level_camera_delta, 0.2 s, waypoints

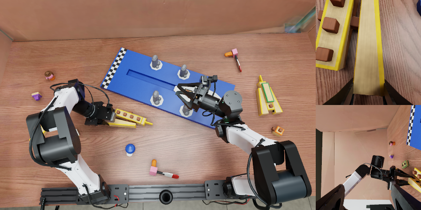R 78 680 316, -90 2 44, 1 100 -2, 57. L -223 873 257, 48 87 -11, -16 -4 -99, 32. Camera 909, 0 93 36, 100 0 0

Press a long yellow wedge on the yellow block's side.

R500500500500500500501 L499507504499503505486
